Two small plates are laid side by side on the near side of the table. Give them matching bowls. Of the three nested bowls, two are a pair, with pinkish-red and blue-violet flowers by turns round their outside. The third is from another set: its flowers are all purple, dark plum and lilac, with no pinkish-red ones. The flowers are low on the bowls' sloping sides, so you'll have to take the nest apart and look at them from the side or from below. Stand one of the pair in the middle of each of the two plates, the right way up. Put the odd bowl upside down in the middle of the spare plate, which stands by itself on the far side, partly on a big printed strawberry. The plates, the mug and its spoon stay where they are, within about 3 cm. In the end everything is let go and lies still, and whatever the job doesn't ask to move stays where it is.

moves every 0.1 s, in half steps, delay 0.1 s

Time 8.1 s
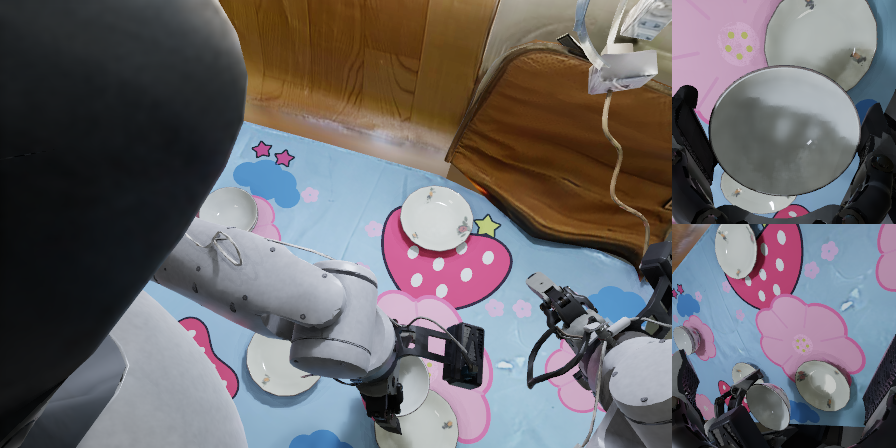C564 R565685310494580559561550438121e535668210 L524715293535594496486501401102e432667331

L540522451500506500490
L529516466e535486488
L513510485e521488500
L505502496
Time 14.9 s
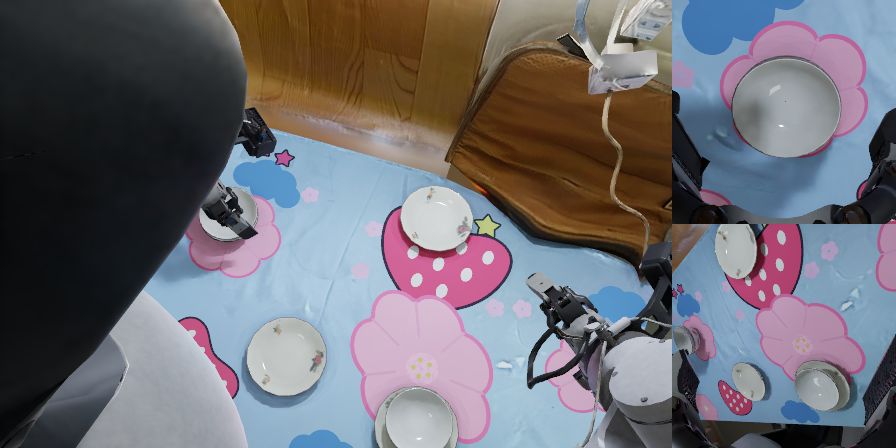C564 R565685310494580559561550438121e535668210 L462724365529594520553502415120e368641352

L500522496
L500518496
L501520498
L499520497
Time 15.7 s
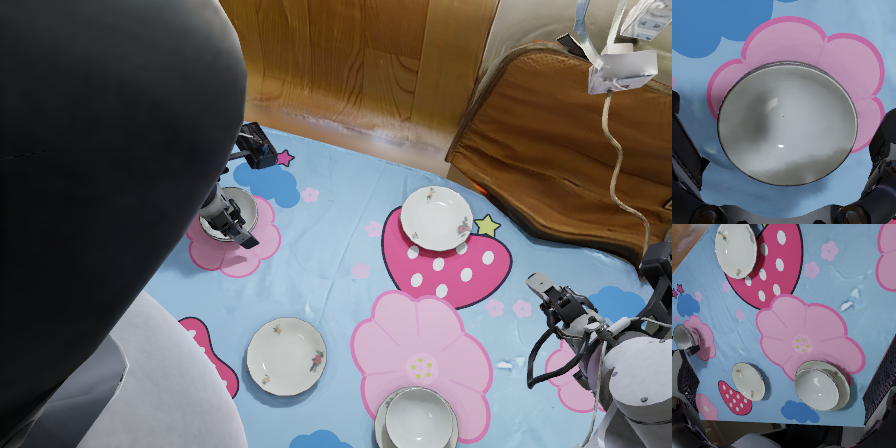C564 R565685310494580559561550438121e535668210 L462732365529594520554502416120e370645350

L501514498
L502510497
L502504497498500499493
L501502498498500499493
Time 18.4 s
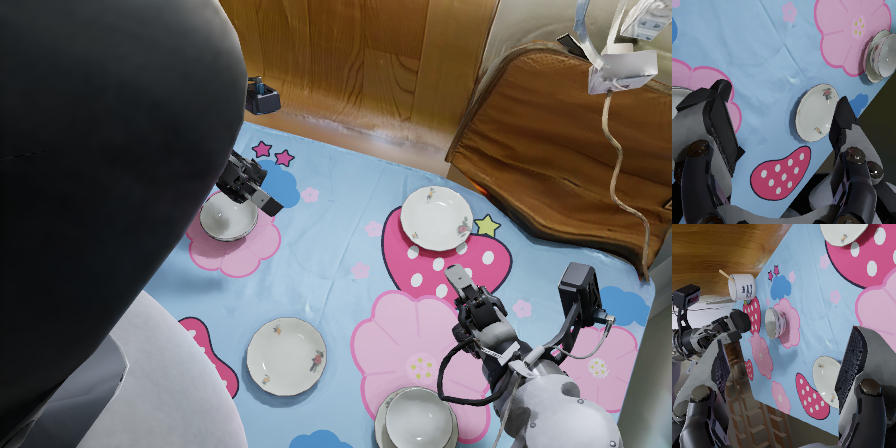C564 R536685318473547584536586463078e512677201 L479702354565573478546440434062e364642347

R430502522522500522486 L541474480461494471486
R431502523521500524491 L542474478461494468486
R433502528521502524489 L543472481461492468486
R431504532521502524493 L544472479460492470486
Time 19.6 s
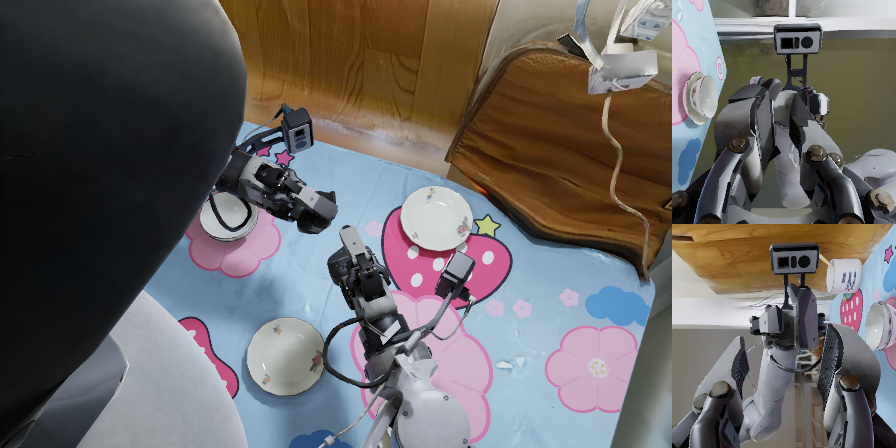C564 R504685336466500594500600500052e482681210 L501686342591502458501400498003e378665330

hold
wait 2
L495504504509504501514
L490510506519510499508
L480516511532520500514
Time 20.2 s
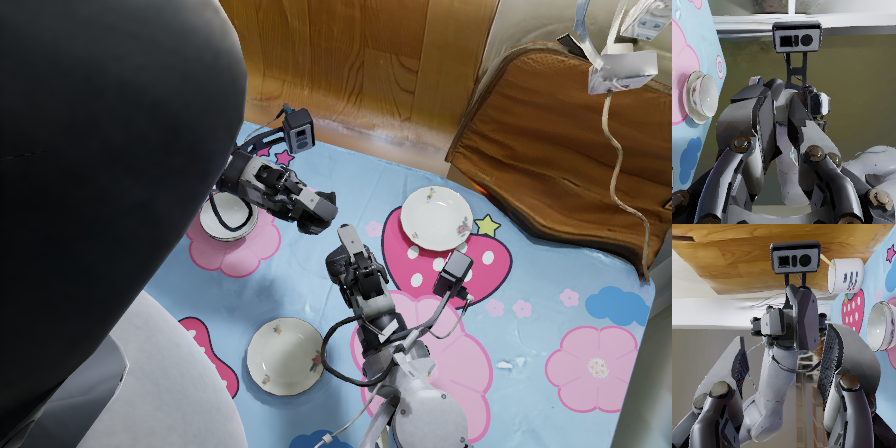C564 R503685336466500594500600500052e482681211 L500686342590503456500400495006e379665331

L473522515540524502509
L472520521543526502519
L472522516543526502514
L473522519543526502520
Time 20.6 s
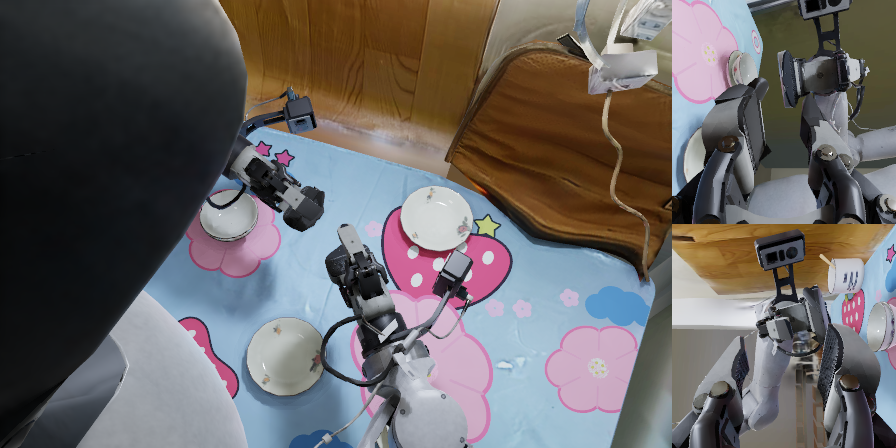C564 R503685336466500594500600500052e482681211 L495691344580518443497406467025e380662339

L472522516543526502513
L473520519543526502519
L471520518543526502513
L473520519543526502520
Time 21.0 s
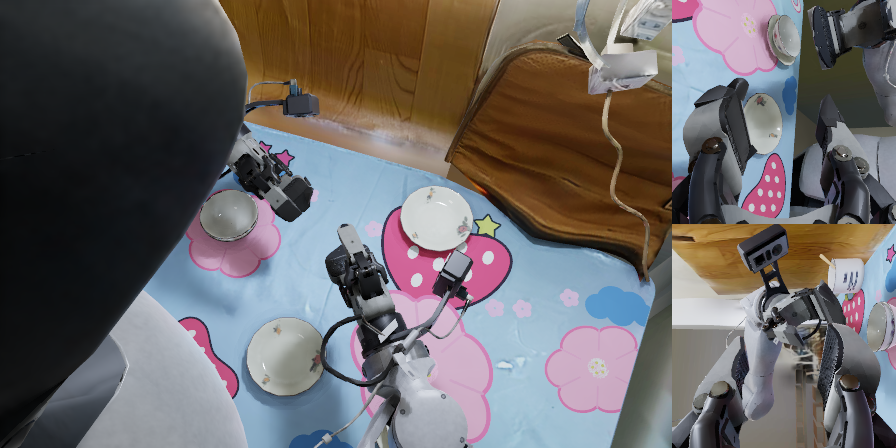C564 R503685336466500594500600500052e482681211 L488696347568537437489421440048e382658345

L472520516543526502514e494468534
L472520516544526500520e491464532
L468522516543528502513
L470520515541528501519
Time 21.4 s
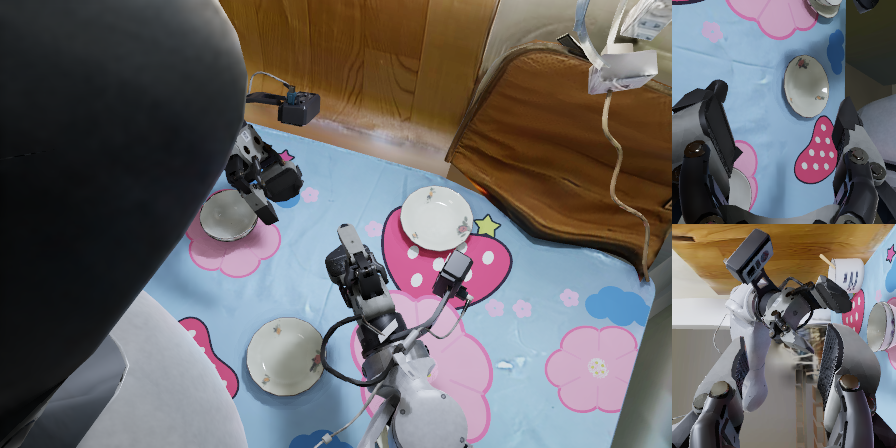C564 R503685336466500594500600500052e482681211 L482701350556558440476443422072e381652351

L472520516543526502513
L470520515543526502520
L469520514541528501514e482476511
L463530520541526501520e477474508
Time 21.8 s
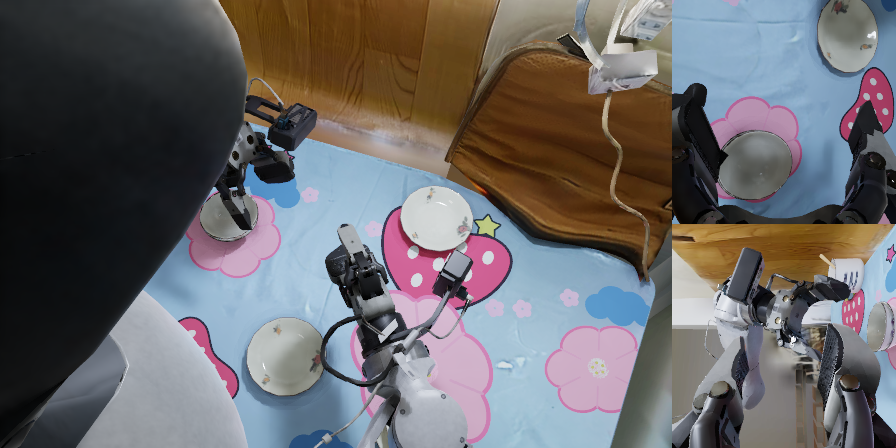C564 R503685336466500594500600500052e482681211 L476706354544575452459469414096e379650352

L455536523543526502513
L449544521533522503515
L446550522527518502509
L454542520515508502505e471480497
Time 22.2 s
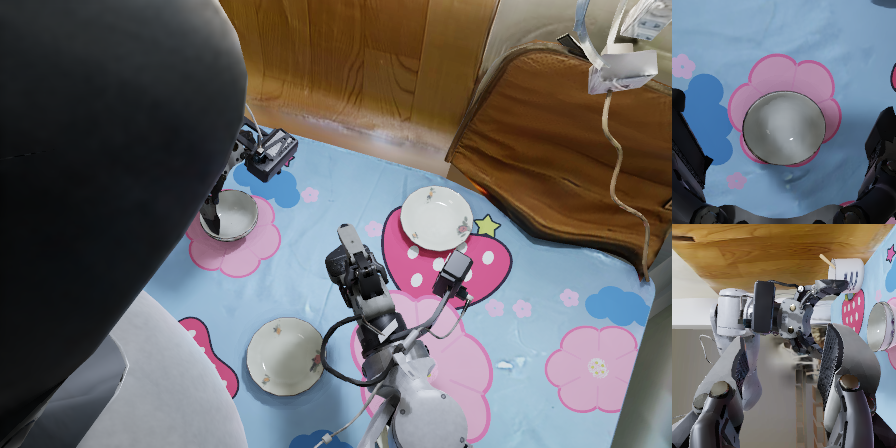C564 R503685336466500594500600500052e482681211 L468714359537587468444493417117e374647351

L465532510e479470509
L477518512
L490506506
hold
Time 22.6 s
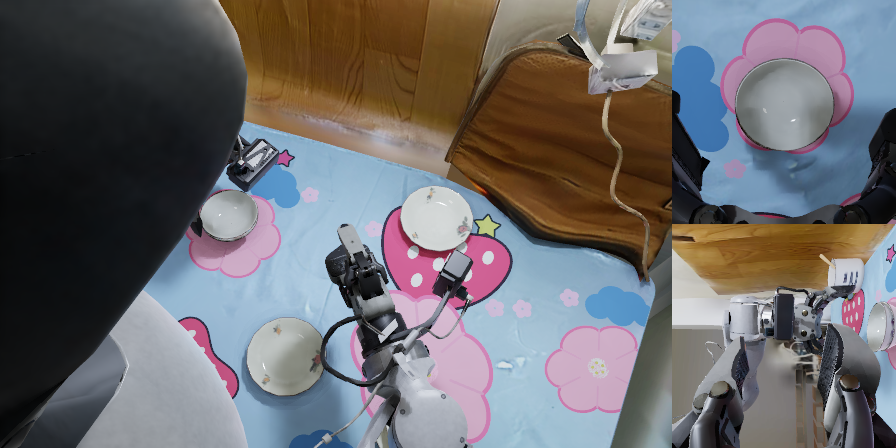C564 R503685336466500594500600500052e482681211 L462719361536588470442496418119e370644351

hold
L497514501
L497526501502502501500
L498538496
L500542493502500501500e508496509
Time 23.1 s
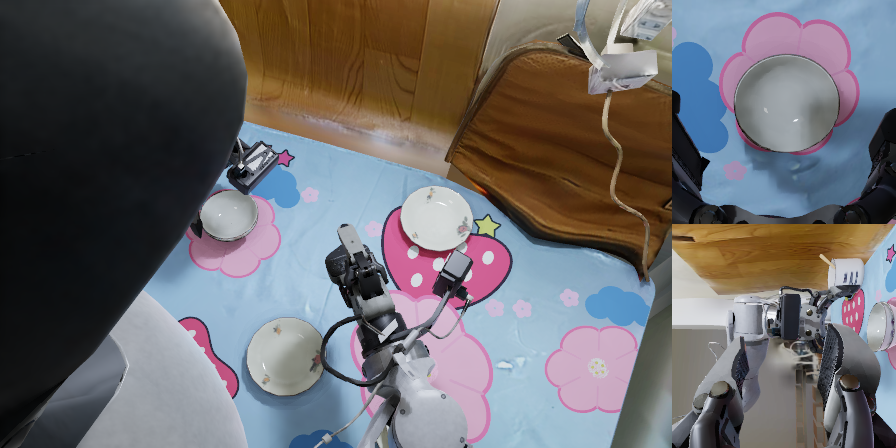C564 R503685336466500594500600500052e482681211 L462722362536589471442497419119e371645351

L500538493e507486516
L493522500
L499516502
L502518501
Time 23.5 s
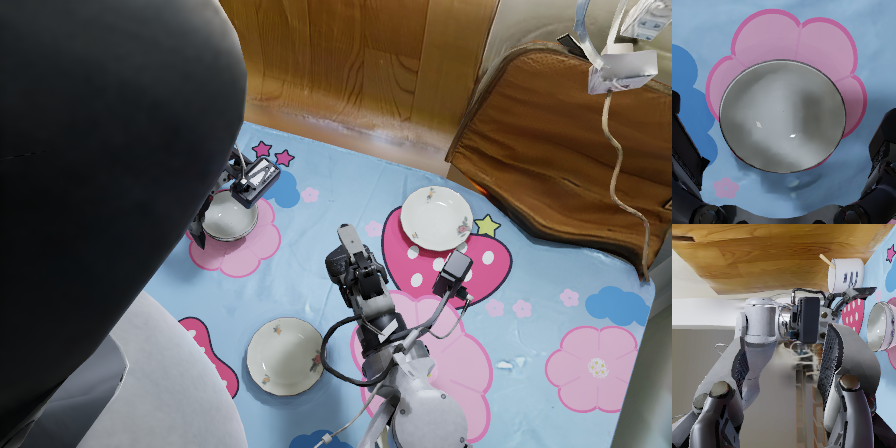C564 R503685336466500594500600500052e482681211 L462729361535589472442497419119e372644352

L502518497e509486517
L501514498e509480521
L495514504
L501512503
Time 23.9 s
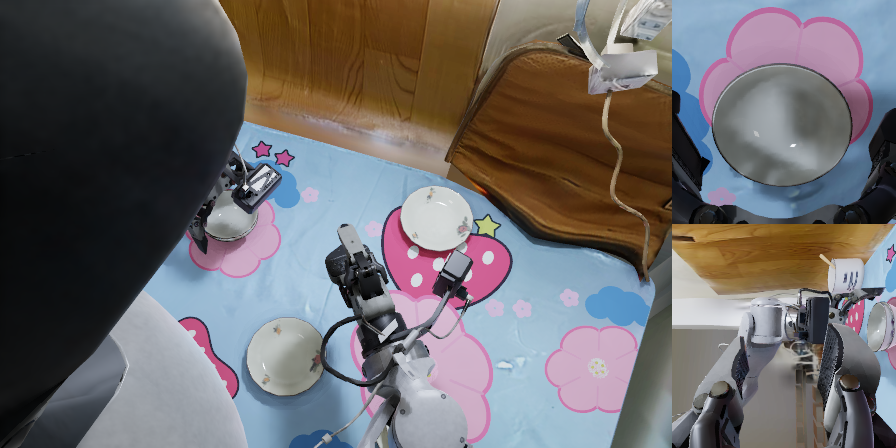C564 R503685336466500594500600500052e482681211 L462732360535589471442497419119e373643354

L503512499
L503512499e508488514
L501508498500500500493e505486515
L495502504501500503493
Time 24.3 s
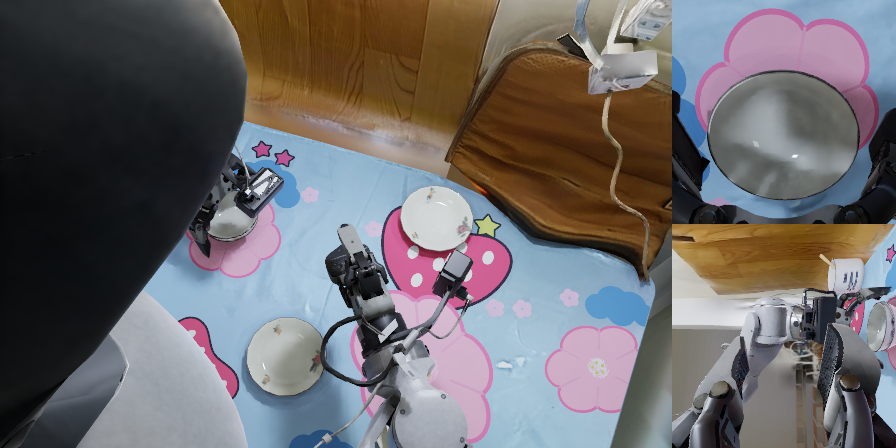C564 R503685336466500594500600500052e482681211 L462734360536589471442497419118e374643355

L500500504502500501486
L500500504502500501486
L499500502500500500486
L500500500500500500486
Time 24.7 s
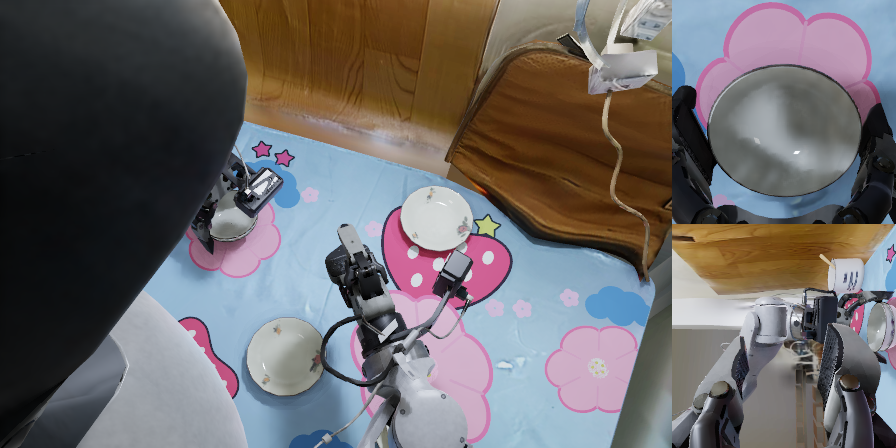C564 R503685336466500594500600500052e482681211 L462734360535589472442497419103e375642356

L500500500500500500493
L498500499500500500493
L498500499500500500493
hold
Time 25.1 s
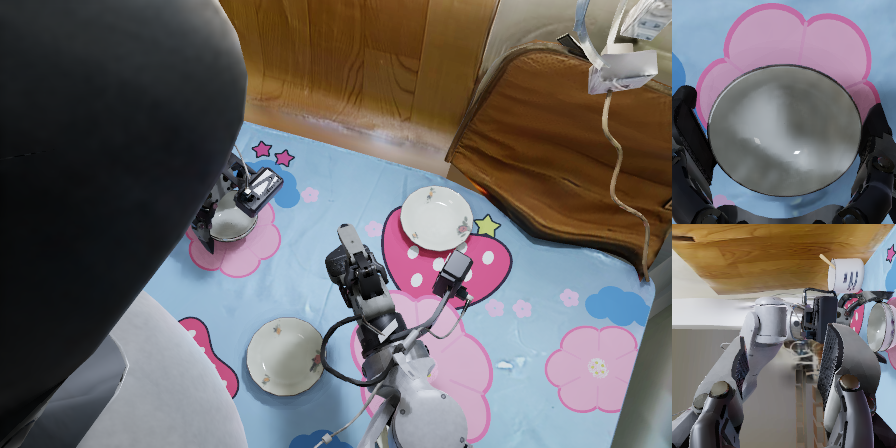C564 R503685336466500594500600500052e482681211 L462734360535589472442497419103e374641356

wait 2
L499474502
L498448503
L506410506494496499490
L513384505487490499490
L525402501476484498490
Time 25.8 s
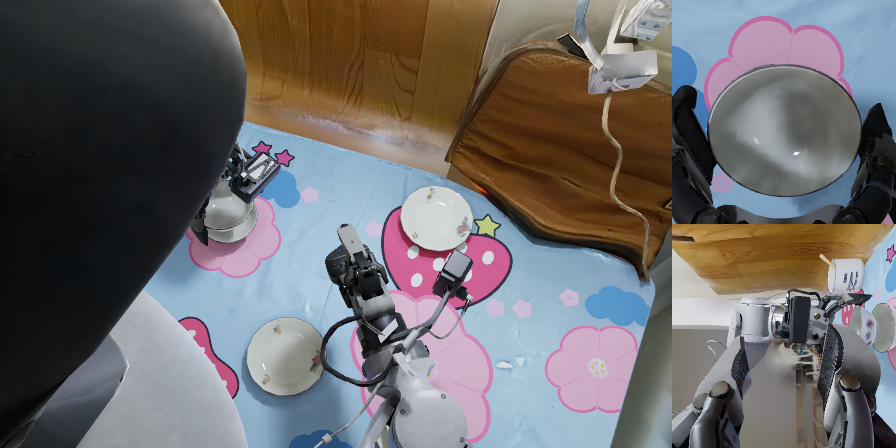C564 R503685336466500594500600500052e482681211 L462721359535588468444492417103e372636357

L534432492465478496490
L536460489462474499490
L539472488462474499490
L538476485460474498490
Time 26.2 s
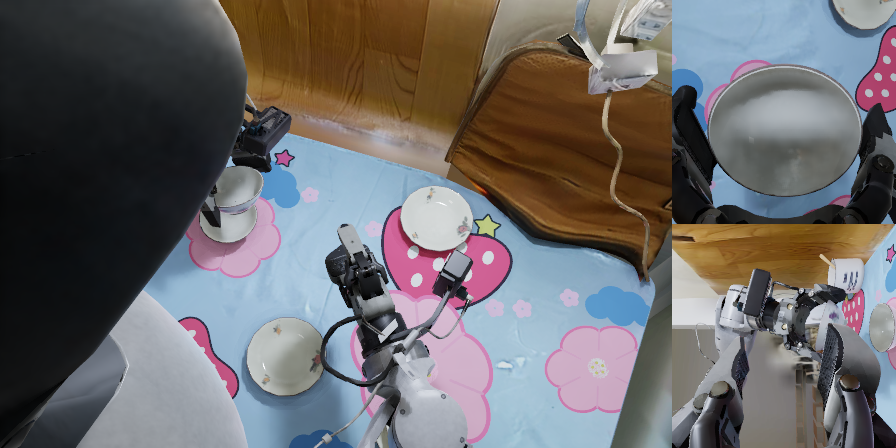C564 R503685336466500594500600500052e482681211 L468708357543577453459471414103e373633360

L537478484460474498490
L537478484459474499490
L538478482459476499490
L539476483460476498490
